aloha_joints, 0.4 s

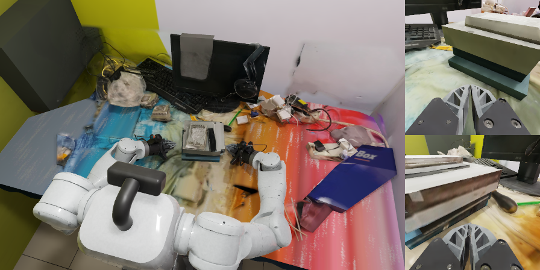R joints -66 -55 62 -61 24 -4 54, 519 -161 19, 44 80 -41, 88 -48 0, 0. L joints 91 -62 -75 -97 -12 24 -30, 467 99 21, 62 -60 -50, -69 -72 1, 0. Camera -131 -199 1089, 54 14 -83, 25 -97 0
[1.590, -1.075, -1.305, -1.694, -0.205, 0.415, -0.522, 0.00, -1.146, -0.955, 1.082, -1.059, 0.417, -0.076, 0.944, 0.00]

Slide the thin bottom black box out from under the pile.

[1.518, -1.135, -1.250, -1.630, -0.174, 0.423, -0.501, 0.00, -1.141, -1.013, 1.062, -1.066, 0.384, -0.056, 0.894, 0.00]
